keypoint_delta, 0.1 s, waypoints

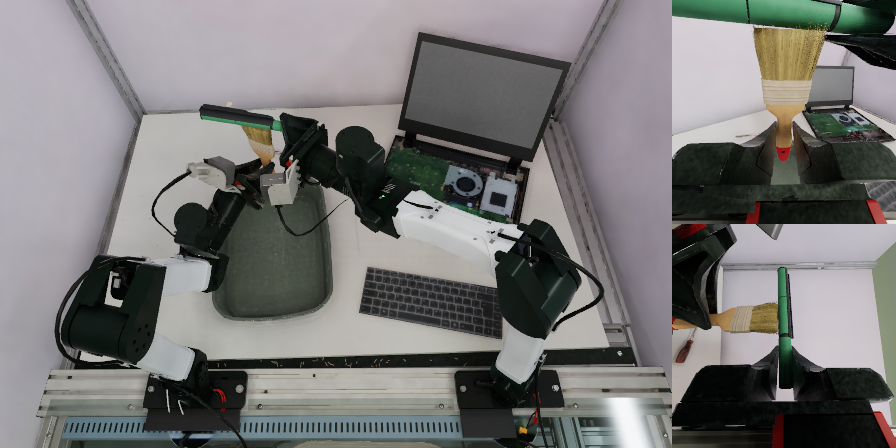R -111 606 568, -83 -1 55, 1 -100 0, 18. L -167 720 571, 47 -27 84, 86 -8 -50, 24. Camera 958, -3 86 51, 100 3 0

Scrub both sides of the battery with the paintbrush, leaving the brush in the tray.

R500501500500482499499518500 L474497508482499510523495486
